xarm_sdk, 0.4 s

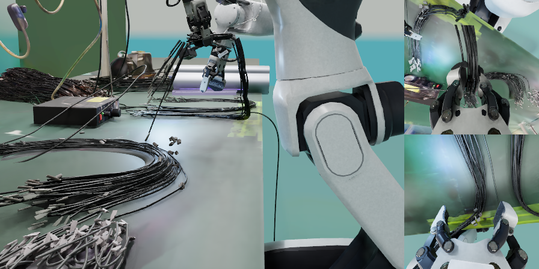R 240 -280 92, 29 -1 -96, -32 -95 -8, 103. L 241 -32 253, -29 -9 -95, -42 91 4, 13. Camera 194 1339 292, 4 -98 -21, -100 -4 0
right.set_servo_cartesian([240.5, -279.8, 91.7, -175.0, -15.9, -19.9])
right.set_gripper_position(727)
left.set_servo_cartesian([241.0, -32.0, 253.1, 177.8, -17.5, -154.8])
left.set_gripper_position(90)

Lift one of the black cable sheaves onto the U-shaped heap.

right.set_servo_cartesian([240.4, -279.7, 91.7, -175.0, -15.9, -19.9])
right.set_gripper_position(720)
left.set_servo_cartesian([223.3, -51.7, 335.0, 178.1, -17.7, -150.0])
left.set_gripper_position(0)
